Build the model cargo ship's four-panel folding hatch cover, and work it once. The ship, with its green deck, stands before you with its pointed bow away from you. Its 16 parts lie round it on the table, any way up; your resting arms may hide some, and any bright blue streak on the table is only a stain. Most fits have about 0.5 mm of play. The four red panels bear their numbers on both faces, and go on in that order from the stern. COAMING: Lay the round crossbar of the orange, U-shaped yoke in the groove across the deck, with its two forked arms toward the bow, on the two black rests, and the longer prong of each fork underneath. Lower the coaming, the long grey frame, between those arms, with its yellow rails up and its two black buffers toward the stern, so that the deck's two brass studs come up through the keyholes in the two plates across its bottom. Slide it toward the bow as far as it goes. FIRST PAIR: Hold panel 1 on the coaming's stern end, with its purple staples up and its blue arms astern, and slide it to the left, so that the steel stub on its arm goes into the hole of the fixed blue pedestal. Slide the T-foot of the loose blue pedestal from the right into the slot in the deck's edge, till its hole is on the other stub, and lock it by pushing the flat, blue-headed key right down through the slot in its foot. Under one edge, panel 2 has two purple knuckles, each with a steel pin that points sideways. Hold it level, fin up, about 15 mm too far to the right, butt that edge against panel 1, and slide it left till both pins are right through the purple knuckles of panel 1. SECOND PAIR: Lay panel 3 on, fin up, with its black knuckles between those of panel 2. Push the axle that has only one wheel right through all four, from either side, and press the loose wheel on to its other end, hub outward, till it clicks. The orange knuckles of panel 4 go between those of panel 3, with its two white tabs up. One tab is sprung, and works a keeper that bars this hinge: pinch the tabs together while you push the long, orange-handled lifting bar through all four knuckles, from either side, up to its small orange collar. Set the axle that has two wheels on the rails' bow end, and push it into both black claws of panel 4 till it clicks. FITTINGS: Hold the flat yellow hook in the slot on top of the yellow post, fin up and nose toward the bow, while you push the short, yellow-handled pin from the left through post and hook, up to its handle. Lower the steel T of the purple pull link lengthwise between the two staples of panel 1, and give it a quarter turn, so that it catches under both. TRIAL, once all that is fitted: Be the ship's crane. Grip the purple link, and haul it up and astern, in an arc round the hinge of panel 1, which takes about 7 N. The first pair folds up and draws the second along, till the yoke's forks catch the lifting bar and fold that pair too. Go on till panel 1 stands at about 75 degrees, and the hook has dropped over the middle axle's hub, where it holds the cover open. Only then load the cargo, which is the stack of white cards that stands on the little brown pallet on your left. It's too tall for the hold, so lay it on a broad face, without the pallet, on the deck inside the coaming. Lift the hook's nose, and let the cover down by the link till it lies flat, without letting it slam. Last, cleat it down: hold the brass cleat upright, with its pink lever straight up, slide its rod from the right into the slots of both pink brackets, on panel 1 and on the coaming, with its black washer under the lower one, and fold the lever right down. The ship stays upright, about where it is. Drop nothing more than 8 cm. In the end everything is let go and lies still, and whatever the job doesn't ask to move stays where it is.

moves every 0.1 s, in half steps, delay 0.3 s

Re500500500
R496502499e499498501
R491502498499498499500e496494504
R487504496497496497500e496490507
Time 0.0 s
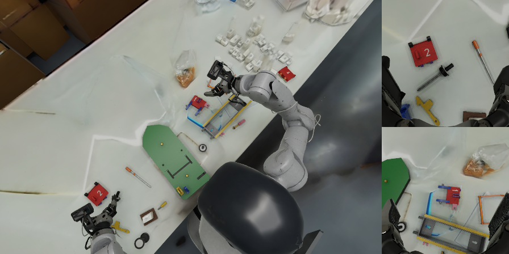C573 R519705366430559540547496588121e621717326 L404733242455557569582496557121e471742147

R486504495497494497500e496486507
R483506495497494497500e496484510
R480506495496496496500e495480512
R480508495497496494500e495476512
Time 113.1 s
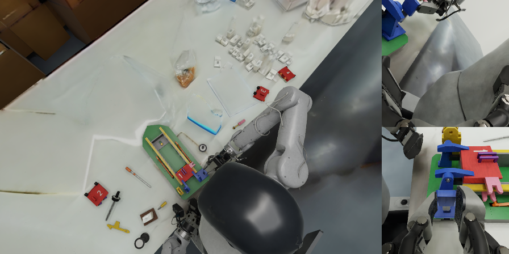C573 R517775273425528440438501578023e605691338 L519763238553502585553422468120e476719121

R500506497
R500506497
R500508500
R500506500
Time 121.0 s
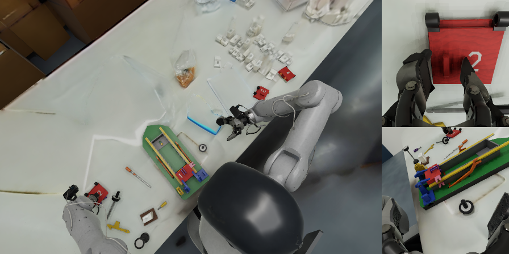C573 R534750319410514459467541585119e614665329 L371792243477596515558501582035e436683196

L500500500500500500478
L503500500500500500493
L501500501500500500493
L500500500500500500493
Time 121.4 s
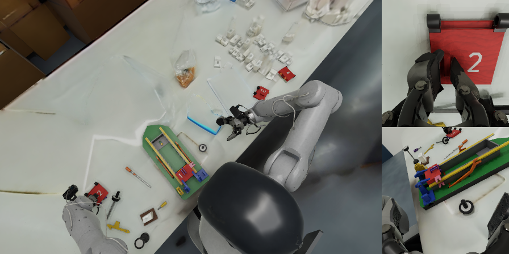C573 R534750319410514459467541585119e614665329 L370792243477596515558501582008e436683196

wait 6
L499484499
L499466499
L513448506
L530440514501502501493
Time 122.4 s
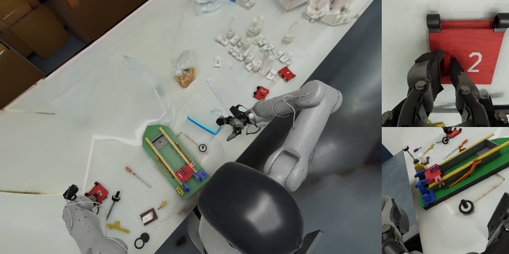C573 R534750319410514459467541585119e614665329 L371792243477596515558501582008e436682196

L569442534501506501493
L598446544501506501493
L623454555501508499493
L624456557503508500493
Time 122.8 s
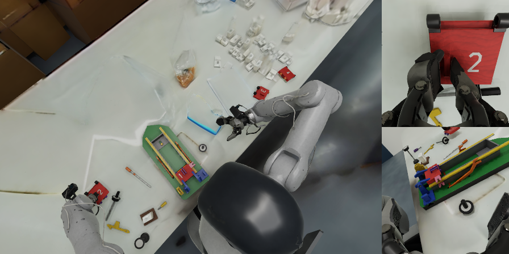C573 R534750319410514459467541585119e614665329 L376783245477596515558501581008e437672194

L627460559503510500493
L626464558501510501493
L626468558501510501493e516472504
L629472558500510500493e513480509
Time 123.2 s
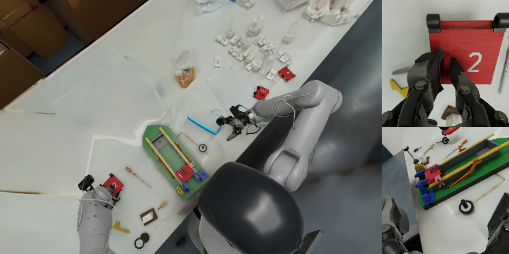C573 R534750319410514459467541585119e614665329 L399774255477596517561501579008e441659192

L630474559503510500493
L630476559503510500493
L630480557501510499493
L629484558503510500493
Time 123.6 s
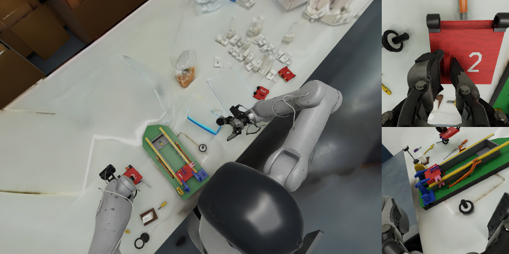C573 R534750319410514459467541585119e614665329 L427768267477596518566501576008e445652195

L630490557501508501493
L633494554500508500493
L628500555501510499493
L621504551500510500493e556496578
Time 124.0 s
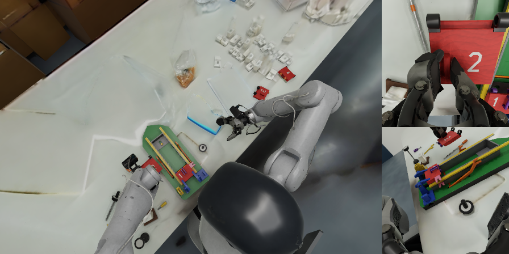C573 R534750319410514459467541585119e614665329 L449765277477595520568501573008e449651203

L589522538500508500493e557496574
L556534527501506501493
L520538510
L509536502e523506529
